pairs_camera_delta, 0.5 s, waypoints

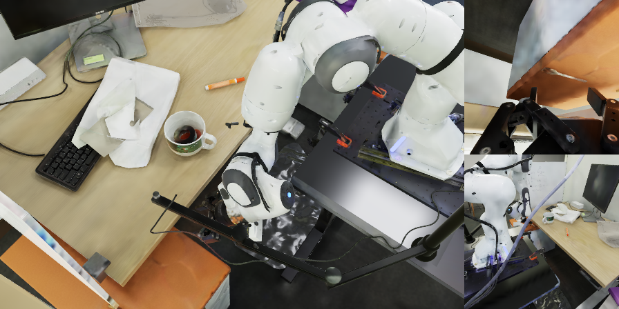R -101 193 1317, -68 28 67, -9 88 -46, 75. Camera 1183, 0 -51 -86

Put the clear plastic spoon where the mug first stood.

position x=-26 y=+15 z=+21 rotation rx=-1.1 ry=-0.3 rz=+6.7 grip=-1
